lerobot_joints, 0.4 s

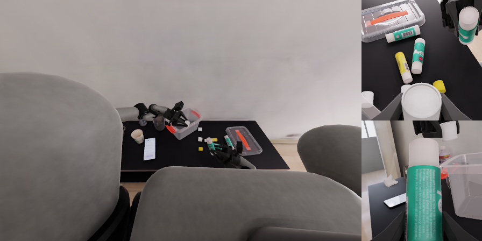R joints -3 66 -60 -97 53 -59 -46, 335 -104 131, 36 91 19, 93 -33 -17, 29. L joints -46 52 -64 -92 35 -19 -59, 447 40 203, -17 -88 -44, -97 22 -7, 27. Torso joints 280. Base. Camera 61 60 623, 70 2 -72, 4 -100 0
{"right_j1.pos": -3.4, "right_j2.pos": 65.7, "right_j3.pos": -60.2, "right_j4.pos": -96.6, "right_j5.pos": 53.5, "right_j6.pos": -58.5, "right_j7.pos": -46.1, "right_grip.pos": 32, "left_j1.pos": -46.0, "left_j2.pos": 52.4, "left_j3.pos": -63.7, "left_j4.pos": -92.3, "left_j5.pos": 35.4, "left_j6.pos": -18.5, "left_j7.pos": -59.4, "left_grip.pos": 30, "t1.pos": 280.0, "forward.pos": 0.0, "left.pos": 0.0, "turn_left.pos": 0.0}

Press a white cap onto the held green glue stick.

{"right_j1.pos": -3.6, "right_j2.pos": 63.3, "right_j3.pos": -60.2, "right_j4.pos": -96.6, "right_j5.pos": 49.7, "right_j6.pos": -57.2, "right_j7.pos": -42.0, "right_grip.pos": 0, "left_j1.pos": -40.3, "left_j2.pos": 57.7, "left_j3.pos": -62.8, "left_j4.pos": -92.6, "left_j5.pos": 47.9, "left_j6.pos": -23.1, "left_j7.pos": -63.2, "left_grip.pos": 0, "t1.pos": 280.0, "forward.pos": 0.0, "left.pos": 0.0, "turn_left.pos": 0.0}
